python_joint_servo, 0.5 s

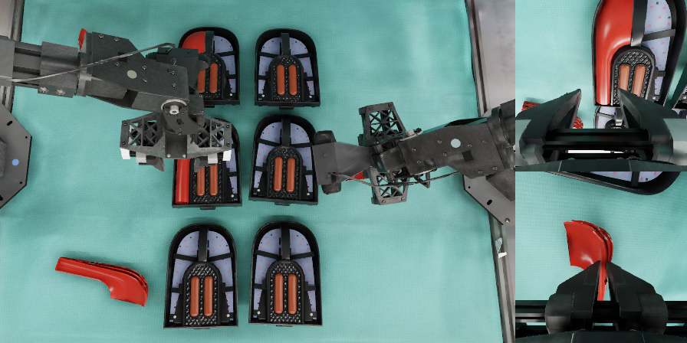R joints 8 -2 49 -21 44 14, 14 -204 45, 25 6 -97, 95 16 25, 5. L joints 3 12 16 -11 69 -85, -17 105 95, -17 12 -98, 3 -99 -12, 46. Camera -192 -10 791, 23 -1 -97, 1 -100 1
right.servo_j([0.145, -0.041, 0.857, -0.362, 0.763, 0.251])
right.gripper.move(0.005)
left.servo_j([0.046, 0.217, 0.285, -0.185, 1.200, -1.476])
left.gripper.move(0.046)

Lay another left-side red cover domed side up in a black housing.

right.servo_j([0.141, -0.103, 0.831, -0.333, 0.856, 0.209])
right.gripper.move(0.000)
